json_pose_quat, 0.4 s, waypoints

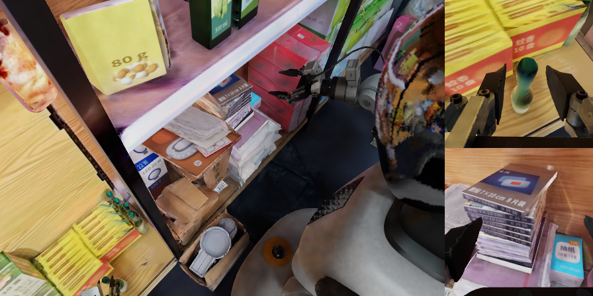R 419 -325 455, 92 28 -28, 29 -96 1, 92. L 443 422 178, 67 -33 -67, -45 -89 0, 38. Camera 107 274 1118, 35 -39 -85, -75 -67 0
{"right": {"position": [0.419, -0.325, 0.455], "rotation": [0.085, -0.791, -0.120, -0.594], "gripper": 0.092}, "left": {"position": [0.443, 0.422, 0.178], "rotation": [0.092, 0.889, -0.211, 0.396], "gripper": 0.038}}

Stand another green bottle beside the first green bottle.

{"left": {"position": [0.451, 0.395, 0.221], "rotation": [0.092, 0.888, -0.214, 0.397]}}
